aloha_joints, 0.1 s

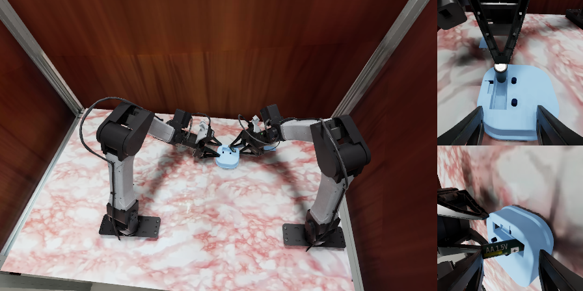R joints 23 107 57 -15 -45 36, 311 -52 58, 1 77 -64, -4 -64 -77, 55. L joints -21 117 53 9 63 48, 306 27 50, -9 -93 -36, -100 7 6, 51. Camera -190 -4 849, 54 3 -84, 5 -100 0
[-0.371, 2.043, 0.929, 0.162, 1.108, 0.840, 0.52, 0.397, 1.868, 1.000, -0.254, -0.778, 0.630, 0.56]

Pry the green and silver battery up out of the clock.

[-0.417, 2.073, 0.983, 0.228, 1.092, 0.780, 0.53, 0.397, 1.868, 1.001, -0.255, -0.778, 0.631, 0.54]
